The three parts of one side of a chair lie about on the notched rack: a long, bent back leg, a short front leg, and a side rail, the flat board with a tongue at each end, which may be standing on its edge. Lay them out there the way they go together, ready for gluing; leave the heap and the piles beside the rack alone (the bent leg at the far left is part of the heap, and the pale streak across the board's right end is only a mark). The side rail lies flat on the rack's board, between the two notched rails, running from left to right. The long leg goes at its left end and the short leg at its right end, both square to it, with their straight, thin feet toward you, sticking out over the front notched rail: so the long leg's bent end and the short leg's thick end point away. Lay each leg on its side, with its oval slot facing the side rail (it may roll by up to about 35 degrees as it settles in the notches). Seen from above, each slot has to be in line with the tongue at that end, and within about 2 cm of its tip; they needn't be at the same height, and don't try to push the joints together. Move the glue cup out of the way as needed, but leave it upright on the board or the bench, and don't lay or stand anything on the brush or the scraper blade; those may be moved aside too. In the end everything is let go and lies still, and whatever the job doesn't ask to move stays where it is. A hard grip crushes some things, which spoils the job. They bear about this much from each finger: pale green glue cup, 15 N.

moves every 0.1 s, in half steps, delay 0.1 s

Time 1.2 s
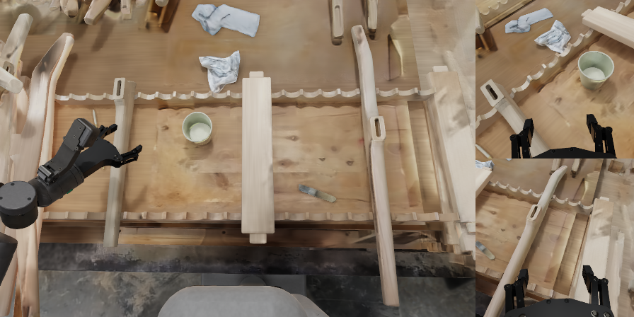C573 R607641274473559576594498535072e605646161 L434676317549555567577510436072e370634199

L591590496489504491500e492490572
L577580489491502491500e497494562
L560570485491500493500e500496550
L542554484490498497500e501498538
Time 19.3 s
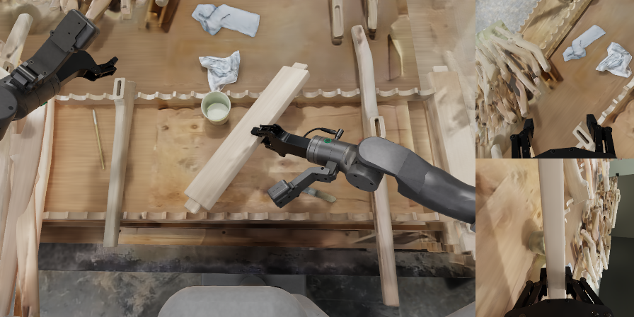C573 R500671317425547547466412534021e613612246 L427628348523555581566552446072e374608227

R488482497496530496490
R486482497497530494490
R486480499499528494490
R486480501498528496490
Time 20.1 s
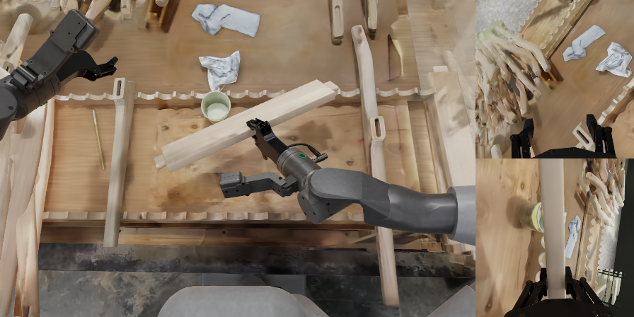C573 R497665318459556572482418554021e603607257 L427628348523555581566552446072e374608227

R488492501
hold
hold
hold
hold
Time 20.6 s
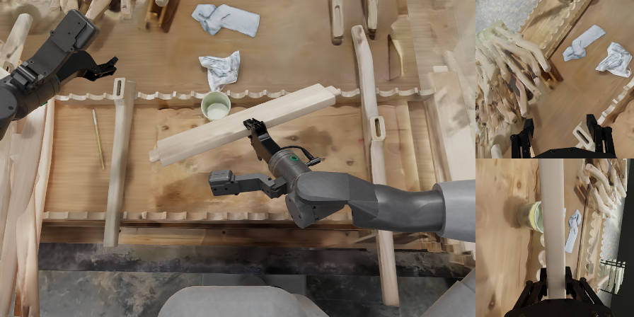C573 R496664318459555573483417553021e600607260 L427628348523555581566552446072e374608227

hold
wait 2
R500502498e498500500
R496506498498500502490e496498504
R490514495498502504490e489496509
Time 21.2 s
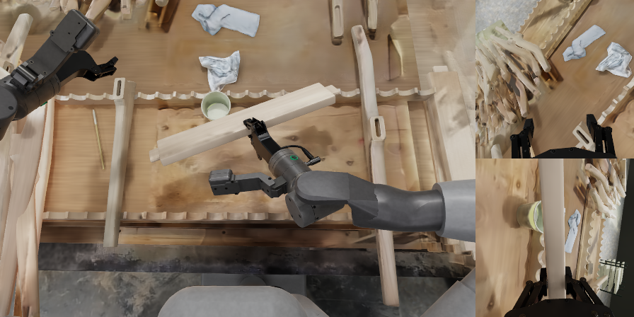C573 R496664318459556572483418554021e599607261 L427628348523555581566552446072e374608227

R488518495495506506490e481496514
R488524495495508506490e479494516
R490528495495508506490e474494518
R497536494494510503490e472494518
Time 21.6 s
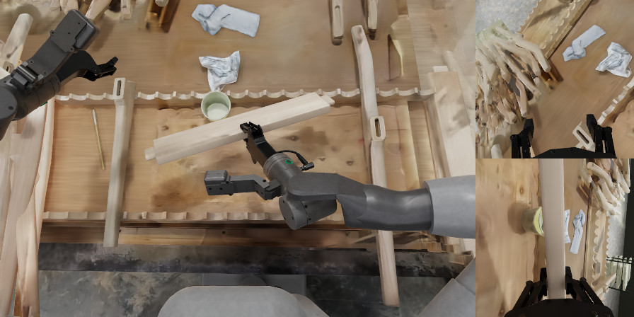C573 R493669317460556572490419558021e595606263 L427628348523555581566552446072e374608227

R502538496494514501490e468492519
R508538497496516500490e464492521
R516538497498518496490e464494521
R522538500499518494490e464494519
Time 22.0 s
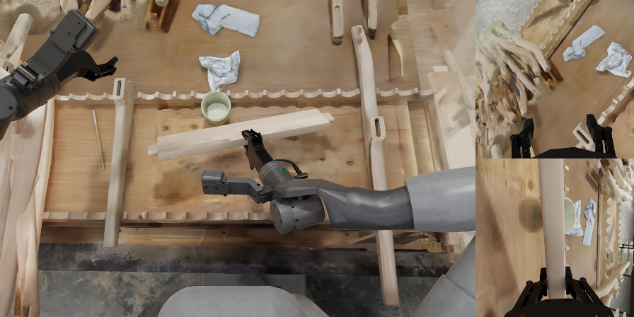C573 R495677316469559575498421561021e589605267 L427628348523555581566552446072e374608227

R526536500499518492490e464494517
R532534499501518490490e467494515
R532526499503516488490e469496513
R532522499501514488490e475496510
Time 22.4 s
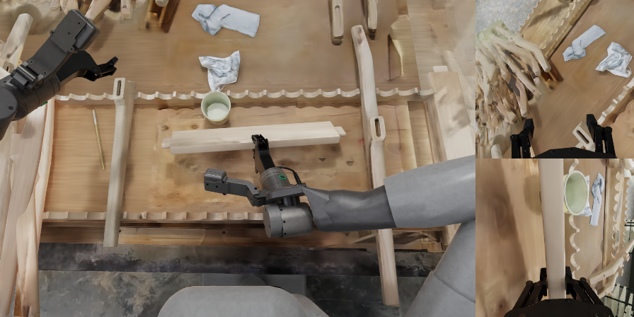C573 R502684316483560578502421561021e582604270 L427628348523555581566552446072e374608227

R528518500501510490490e479496508
R522512500503508492490e483498507
R514504501503506494490e488498505
R504500500e494498501
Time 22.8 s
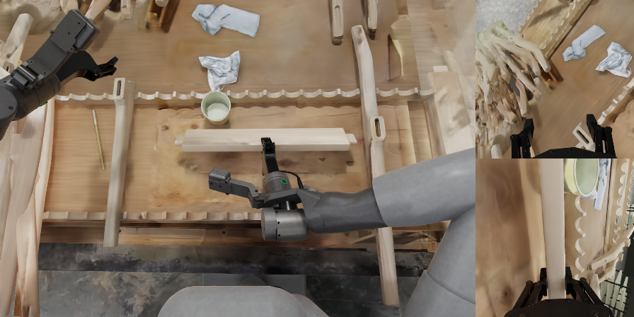C573 R506687315491560579501421561021e579604272 L427628348523555581566552446072e374608227

hold
hold
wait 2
R501516508e497512506
R500546518502498500490e493532515
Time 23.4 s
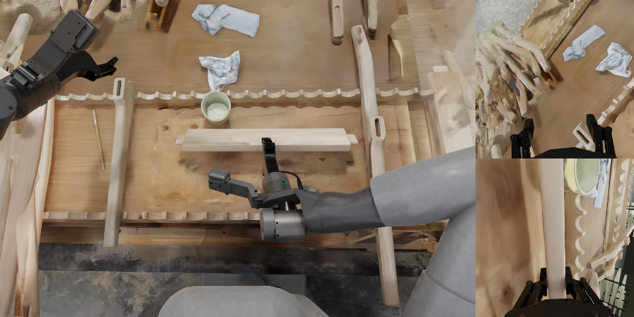C573 R506687316492560580501420560021e578605272 L427628348523555581566552446072e374608227

R503558516e490540517
R506540503e493524509
R500512500
hold
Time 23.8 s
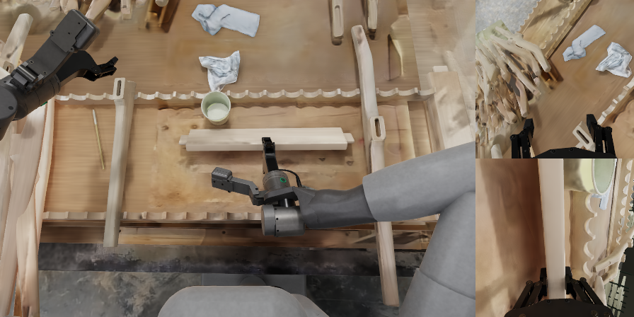C573 R506694318491560580500420560021e577609274 L427628348523555581566552446072e374608227

hold
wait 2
R500502498502500500540
R500502498502500500540
R500504496498500500540
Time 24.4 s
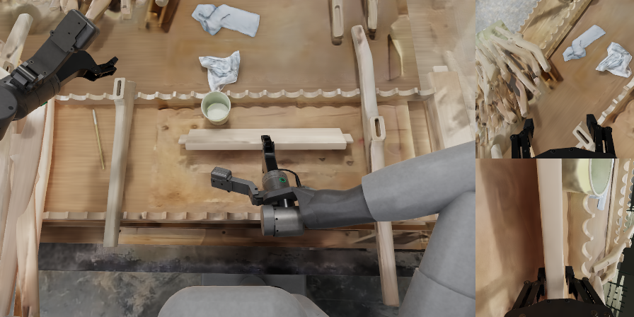C573 R506694319491558581501419559047e577609274 L427628348523555581566552446072e374608227

R502506496498500500525
R502500500500500500511
hold
hold
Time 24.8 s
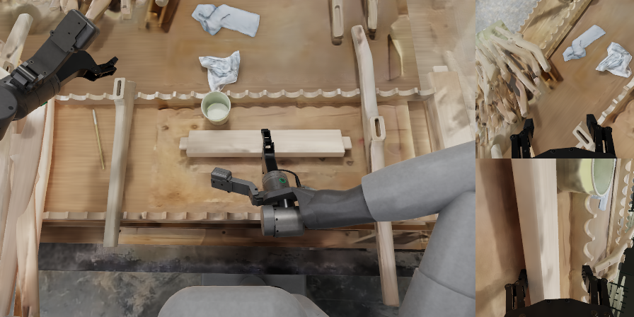C573 R506694318491559580501420559071e577609274 L427628348523555581566552446072e374608227

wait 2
R501504494
R499508486
R498508476e472476502
R497506470e466466501
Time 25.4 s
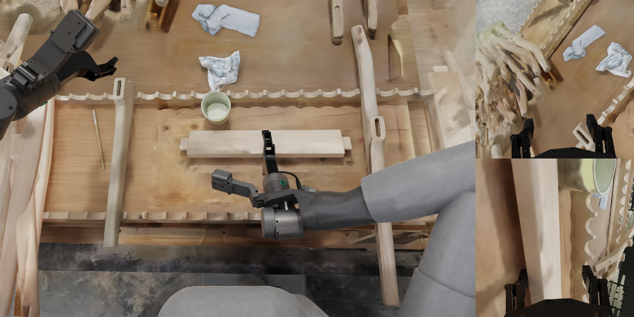C573 R506696315491560579502420560072e576609275 L427628348523555581566552446072e374608227

R498494474
R498496476
R498472476e483456486
R496442478e486424471
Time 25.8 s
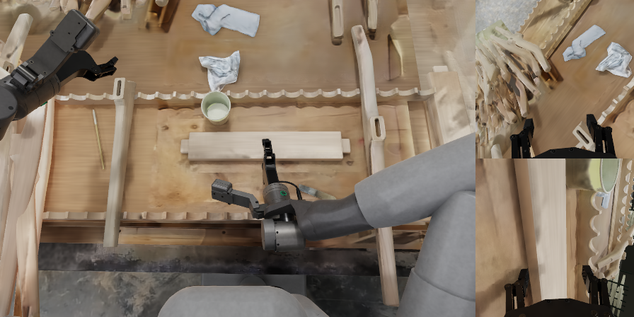C573 R507694310492560579501420561072e573602273 L427628348523555581566552446072e374608227

R496410496
R495400506
R497436510e511446463
R495476506e493470483
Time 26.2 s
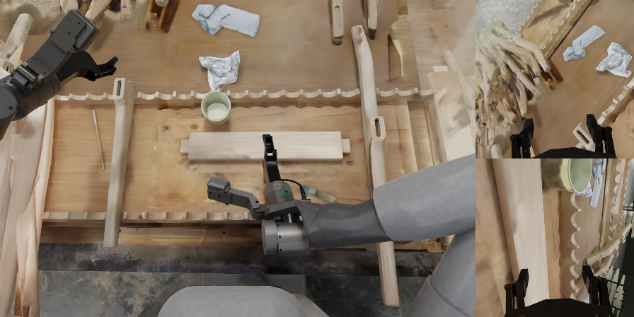C573 R506678310491559580501420560072e574590267 L427628348523555581566552446072e374608227

hold
hold
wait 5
R498498502500500502500e500498498
R489490507501498506500e503490492
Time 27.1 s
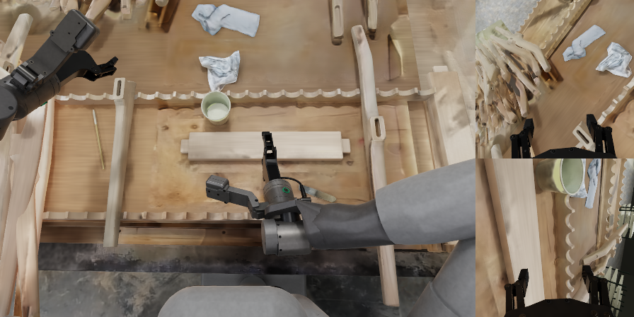C573 R506678310491559580501420560072e573587264 L427628348523555581566552446072e374608227

R476478518503494512500e503482484
R464466525503490516500e506474476
R455454528502488518500e509468471
R445442527504482518500e509466465
